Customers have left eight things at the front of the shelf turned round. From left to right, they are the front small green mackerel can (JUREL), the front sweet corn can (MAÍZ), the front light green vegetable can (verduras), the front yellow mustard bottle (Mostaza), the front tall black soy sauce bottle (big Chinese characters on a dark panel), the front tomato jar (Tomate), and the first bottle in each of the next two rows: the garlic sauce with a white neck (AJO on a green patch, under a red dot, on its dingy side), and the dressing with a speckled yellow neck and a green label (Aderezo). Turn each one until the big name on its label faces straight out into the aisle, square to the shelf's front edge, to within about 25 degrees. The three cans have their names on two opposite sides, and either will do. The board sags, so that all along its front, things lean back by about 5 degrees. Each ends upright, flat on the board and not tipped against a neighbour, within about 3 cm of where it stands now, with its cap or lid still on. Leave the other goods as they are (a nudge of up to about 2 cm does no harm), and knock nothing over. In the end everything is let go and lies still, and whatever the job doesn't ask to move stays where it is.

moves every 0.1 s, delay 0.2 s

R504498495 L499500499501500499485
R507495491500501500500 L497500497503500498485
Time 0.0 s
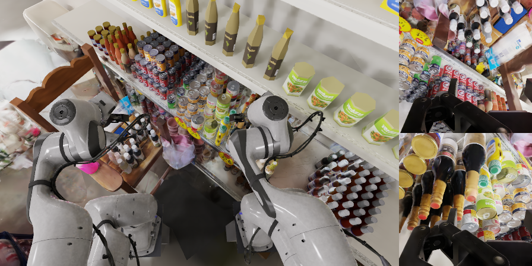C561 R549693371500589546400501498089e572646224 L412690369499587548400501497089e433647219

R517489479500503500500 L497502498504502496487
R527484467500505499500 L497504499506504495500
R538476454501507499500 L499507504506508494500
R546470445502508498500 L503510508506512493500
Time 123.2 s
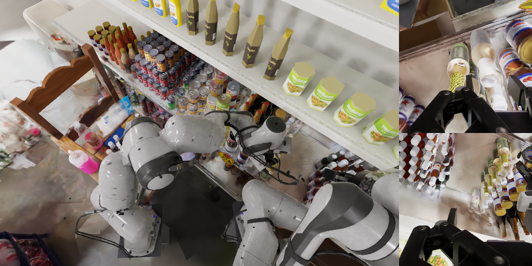C561 R607656296521588542406505535089e533682214 L580746346515599503451505587052e466635310

L508528507
L508523506503499501500
L507516505503499501500
L507510505503499501500
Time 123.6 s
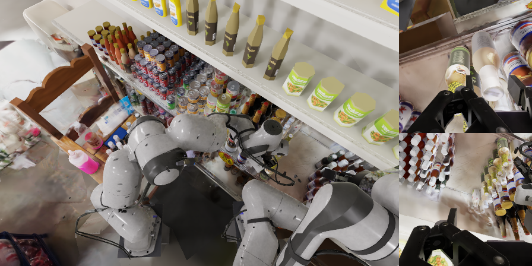C561 R607656296521588542406505535089e533682214 L581754347516599501452507587052e469638312

L506506506503499501500
L506504506504499501500
L506503506504499501460
L506503506503498501460
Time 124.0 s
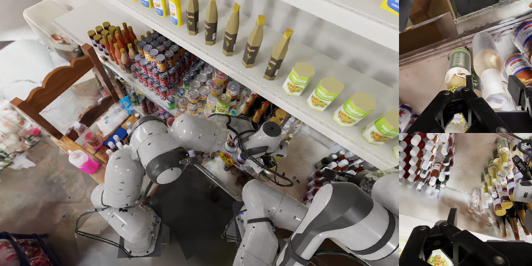C561 R607656296521588542406505535089e533682214 L581756347516599501452507588051e470639313

L505503506503498501460
L505503505502499501460
L502500502502499500469
L498498499501499500471
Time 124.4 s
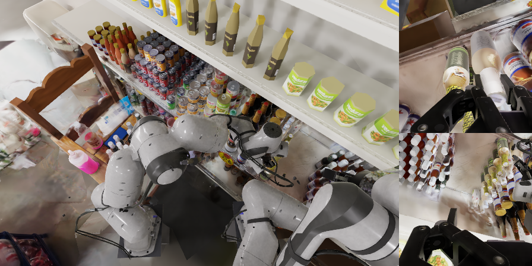C561 R607656296521588542406505535089e533682214 L582756347515599504451504587029e470639313

L494495498500499500471
L490493497500498501471
L488490496501492501490
L486488496501485502490
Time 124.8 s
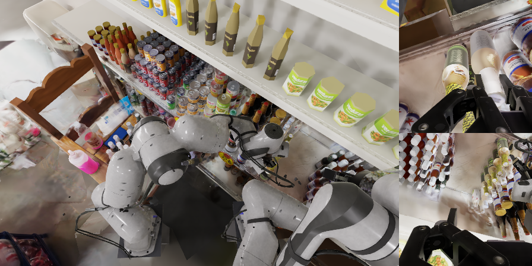C561 R607656296521588542406505535089e533682214 L582756348515599504450504587029e471639313

L485487496502476503490
L485486496503469504490
L486486497504463505490
L488486498504459505490
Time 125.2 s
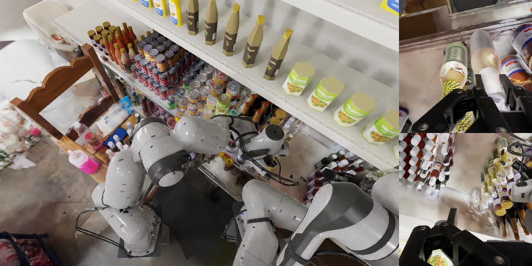C561 R607656296521588542406505535089e533682214 L581756347513599508434503575029e472639311

L490487499504457505490
L493487501504456505490
L494488503504456505490
L496489504504456504490
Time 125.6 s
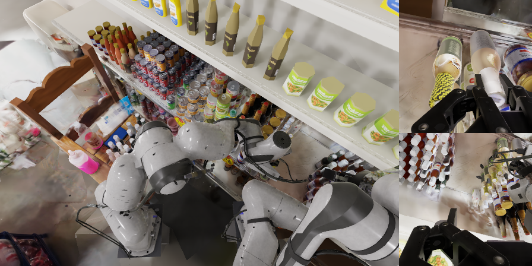C561 R607656296521588542406505535089e533682214 L579755346504599515409497541029e474639306

L499491505503457504490
L500493505503459504490
L502494505502462504490
L503494504502464504490
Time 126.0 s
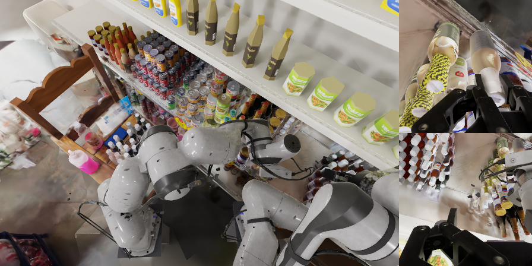C561 R607656296521588542406505535089e533682214 L578754347492598518400493497029e478640304

L506495503501470503490
L508496502500475502490
L510496502498481501490
L510497502497486501490
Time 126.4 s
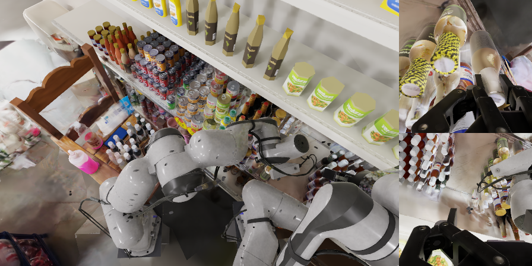C561 R607656296521588542406505535089e533682214 L579755348484597519406491466029e483644304

L509496501497491501490
L507495500497495501490
L505494498497497501490
L502492497496498501490
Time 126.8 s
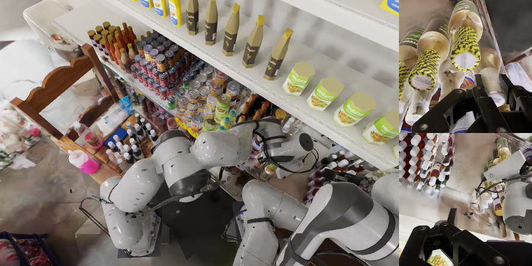C561 R607656296521588542406505535089e533682214 L582756350482597518410491456029e486648304

L500492497496498501490
L499492497496498500490
L499492497497499500490
L499493497
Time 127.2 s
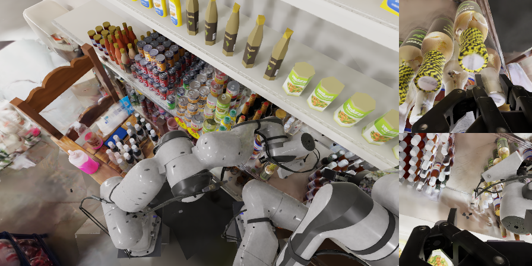C561 R607656296521588542406505535089e533682214 L583756350481597517411491455029e487649305

L498494498
L498496498
L498497499
L498497500
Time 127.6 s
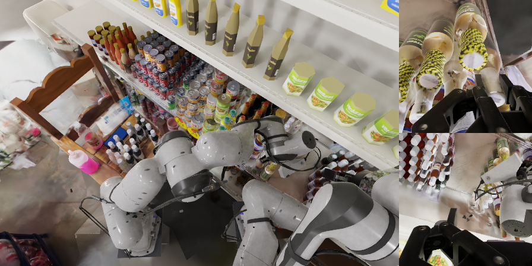C561 R607656296521588542406505535089e533682214 L583755349481597515412490454029e487649305

L498498500
L498498500
L498499500
L498500500
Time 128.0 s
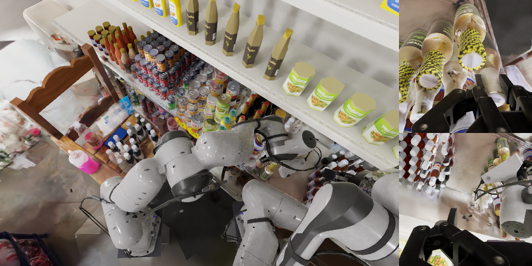C561 R607656296521588542406505535089e533682214 L583754349481597515411490455029e487649305

L497500500
L497501500
L497501500
L498501499
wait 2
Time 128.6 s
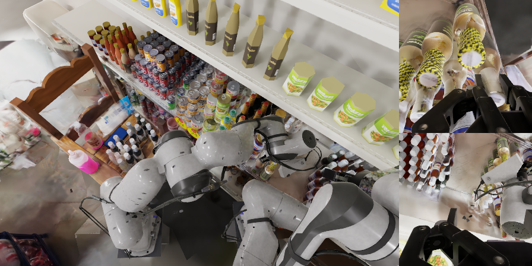C561 R607656296521588542406505535089e533682214 L582754349481597515411490455029e487649304

hold
hold
hold
hold
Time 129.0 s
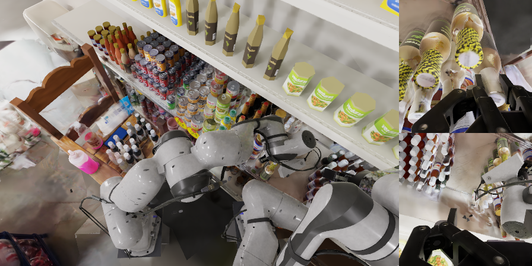C561 R607656296521588542406505535089e533682214 L582754349481597515411489455029e487649304

L502501500
L502502500
L503505499
L504507499
L505507499
L505508499
L506507499500499500514
L506506499500499500514
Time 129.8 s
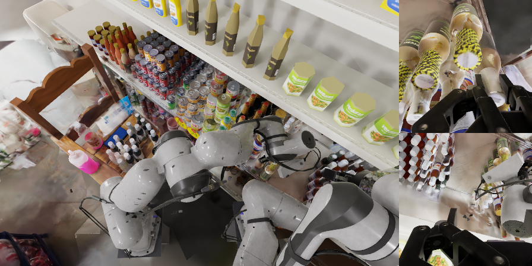C561 R607656296521588542406505535089e533682214 L582755349481597515411489456029e487649304

L506505500500499500514
L506505500500499500509
L506503499
L507500499501499499500
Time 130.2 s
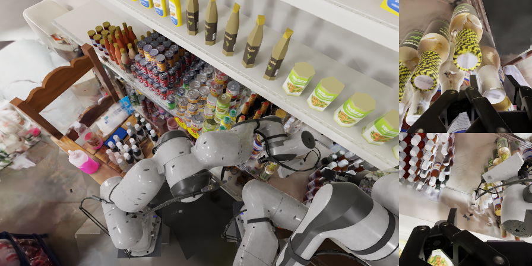C561 R607656296521588542406505535089e533682214 L582755349481597515411489456043e487649304

L507494498502499498500
L507489497503499497500
L507481496505499496500
L506475495507499495500
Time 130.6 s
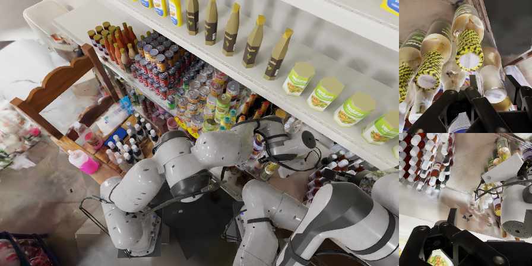C561 R607656296521588542406505535089e533682214 L583754348482597516411491455043e486648304

L504472494508500495500
L502471494509500496500
L505476492508502497500
L510481489507504498500
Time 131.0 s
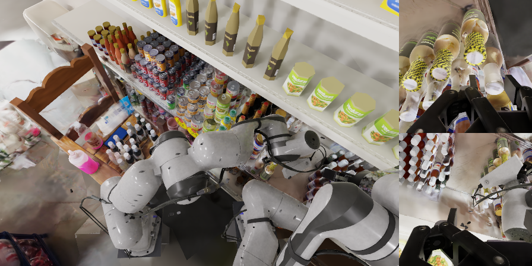C561 R607656296521588542406505535089e533682214 L587745346488597520411498455043e484645301

L517491487506507499500
L523499485505509500500
L524505487504509500500
L525508491504509500500
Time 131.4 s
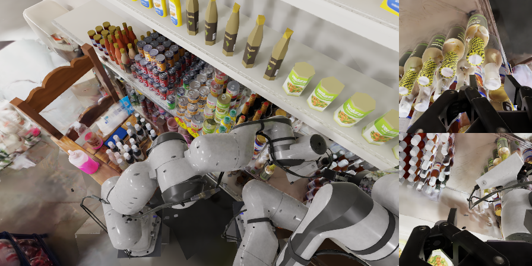C561 R607656296521588542406505535089e533682214 L590740342491597523409501459043e484643299

L519508498503507501500
L514508504503505501500
L510506506503504501500
L508505507503503501500
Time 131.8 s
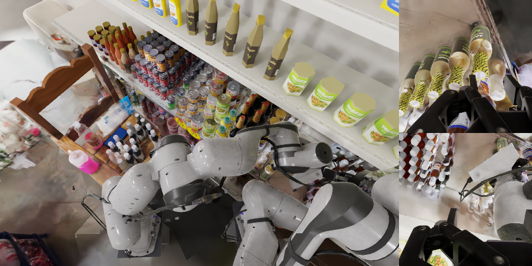C561 R607656296521588542406505535089e533682214 L594741338493597524406502465043e485644298

L507504506503502501500
L507503506503502501500
L506504504
L504503502
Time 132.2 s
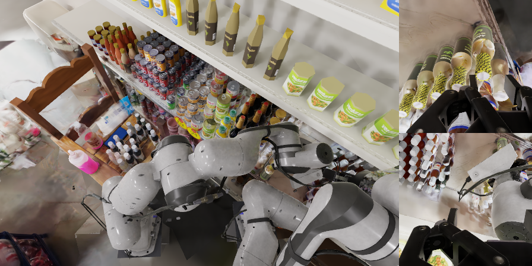C561 R607656296521588542406505535089e533682214 L596742339493596526406502466043e486646298

L502502501
hold
L498498500
L497498500
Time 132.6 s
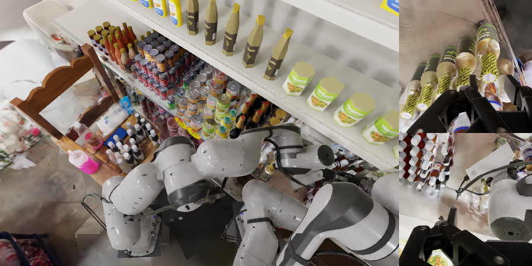C561 R607656296521588542406505535089e533682214 L597743339493596527406503467043e487647298

L497498500
L497498500
L497499500
L498499500
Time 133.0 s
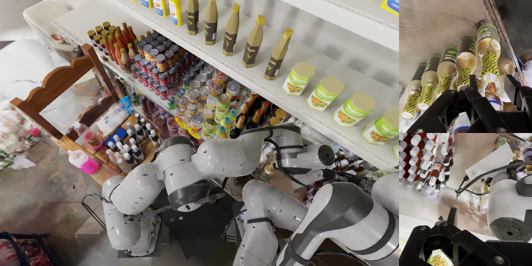C561 R607656296521588542406505535089e533682214 L597743339493596527406502467043e488647298

L498499500
L498499500
L499500500
L499501501499500500500
L498507503497500501500
L498513504496500502500
L498521504494500503500
L499527503492499504500
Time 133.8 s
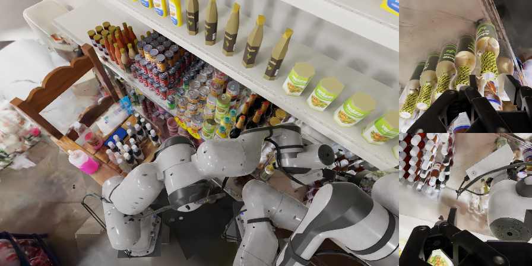C561 R607656296521588542406505535089e533682214 L596743340492596527405501467043e488648299

L501530503491499504500
L503530503491499504500
L504525502491499503500
L505521501492499502500
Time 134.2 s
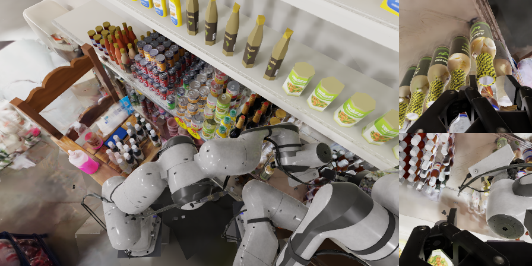C561 R607656296521588542406505535089e533682214 L594750342486596523406494468043e490651300

L506515500494499500500
L506511499495499499500
L506507497495499499500
L505505497495499499500
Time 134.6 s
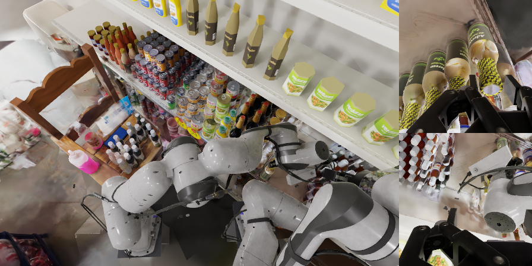C561 R607656296521588542406505535089e533682214 L594754343484596521406491468043e492654302

L505504497495499499460
L505504497496499499460
L505505497496498499460
L504505498496499499469
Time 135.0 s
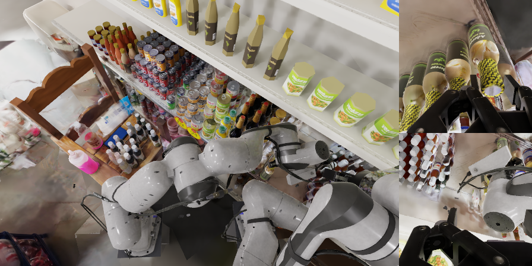C561 R607656296521588542406505535089e533682214 L594754343484597520406490468032e493655302

L502502495497499499471
L501500493498499499471
L502497490499502499471
L503494487499504499490
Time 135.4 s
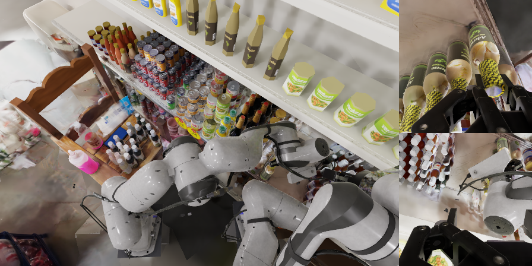C561 R607656296521588542406505535089e533682214 L594754343484597517406490467029e493655303

L503492486499513498490
L503490488498520498490
L501490492498530496490
L498490495499538495490
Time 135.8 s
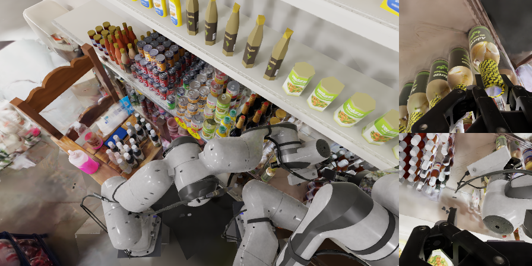C561 R607656296521588542406505535089e533682214 L596754339486598516403489477029e492655303

L494490499499543495490
L490490500500546495490
L488490500501548495490
L487490499501549494490
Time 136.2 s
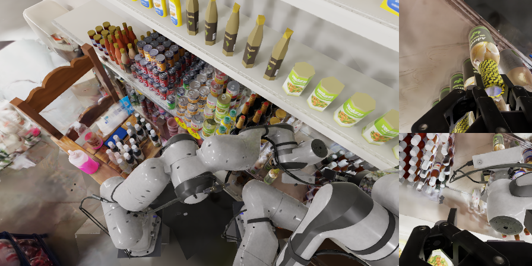C561 R607656296521588542406505535089e533682214 L599754338496599513401494516029e489652305

L487489498502549494490
L486490498502549494490
L487490497501548495490
L487491495501548495490
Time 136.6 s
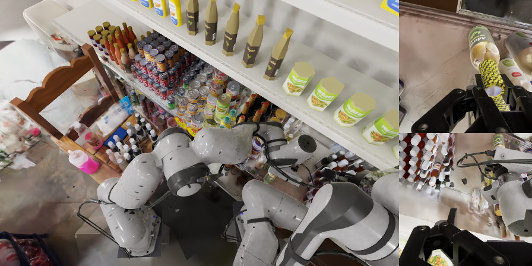C561 R607656296521588542406505535089e533682214 L600754339508599509421501561029e484648309

L488492494500545495490
L489493493500542495490
L489495495500536495490
L490496496500531496490
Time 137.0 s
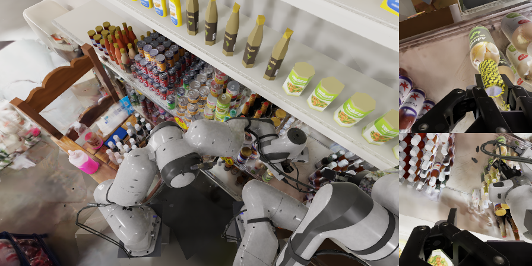C561 R607656296521588542406505535089e533682214 L598752340515599500460506592029e479647315

L490499498500523497490
L491502498501517497490
L492503497501511498490
L494504496501507499490
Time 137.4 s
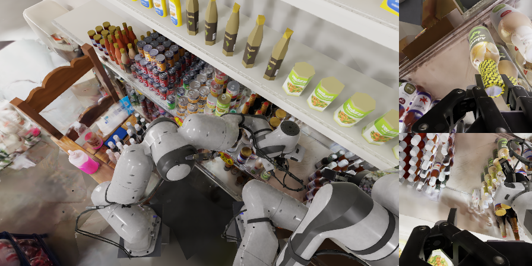C561 R607656296521588542406505535089e533682214 L597752342517598495481508598029e477647318

L495502494501504499490
L496501492
L497500492
L497500492
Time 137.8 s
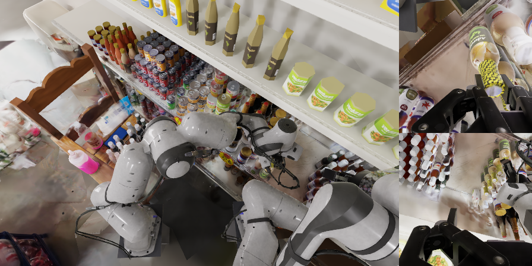C561 R607656296521588542406505535089e533682214 L596753343517598495486508599029e476647319

L497500492
L497500492
L496499493
L495499495
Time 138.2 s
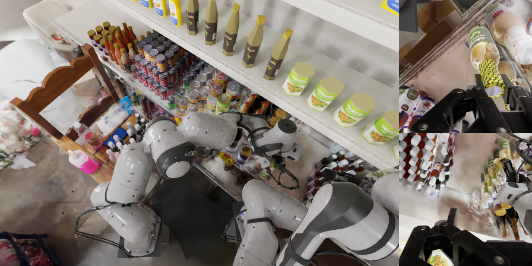C561 R607656296521588542406505535089e533682214 L596753342518598494486508599029e476647319

L495497498
L495496500
L496496501
L497498502
